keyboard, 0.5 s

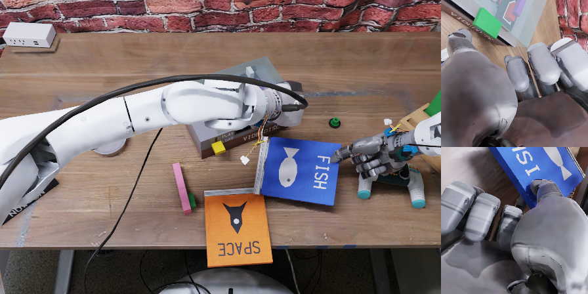R 267 783 453, -87 45 -19, -42 -89 -19, 8, tips -54 -156 230, -53 -171 230, -28 -144 134, -8 -148 132, 10 -153 129. L 109 711 530, -31 71 63, 90 1 43, 61, tips -75 131 220, -75 204 220, -32 146 134, -10 144 129, 6 152 117. Camera 880, 0 85 53, 100 0 0

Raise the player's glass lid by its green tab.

R> d97 r70 w52 i6 q13 l18 x8 L> z2
